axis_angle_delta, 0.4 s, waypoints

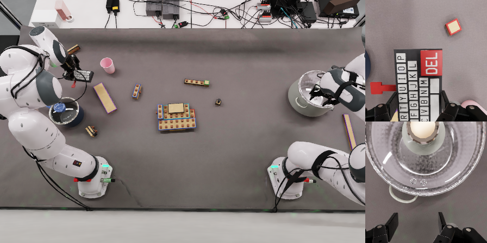R 325 -659 208, -2 1 -100, -52 -86 0, 65. L 532 661 136, 0 -4 -100, 99 -16 1, 68. Camera -154 26 1214, 34 1 -94, 1 -100 -1

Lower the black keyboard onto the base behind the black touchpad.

right position: -1.5 -6.2 -1.6; rotation: 0.02 0.06 -1.00 4.9
left position: -1.3 -6.4 1.7; rotation: 0.24 0.05 0.97 1.7; gripper: 2.7
